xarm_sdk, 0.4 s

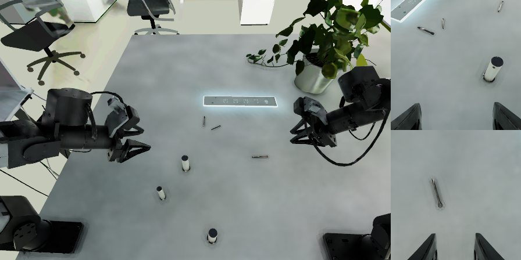R 273 -270 102, 14 63 -76, 97 -23 -1, 32. L 226 162 136, 39 -71 -58, -88 -47 -1, 60. Camera -80 -10 565, 62 5 -78, 5 -100 -3
right.set_servo_cartesian([273.1, -269.8, 101.8, -179.3, -40.2, 76.2])
right.set_gripper_position(277)
left.set_servo_cartesian([225.7, 161.7, 136.2, -178.8, -54.5, -62.8])
left.set_gripper_position(521)

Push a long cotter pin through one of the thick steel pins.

right.set_servo_cartesian([270.1, -244.2, 79.0, -179.2, -43.8, 87.2])
right.set_gripper_position(191)
left.set_servo_cartesian([210.4, 128.5, 112.6, -180.0, -56.8, -71.3])
left.set_gripper_position(449)
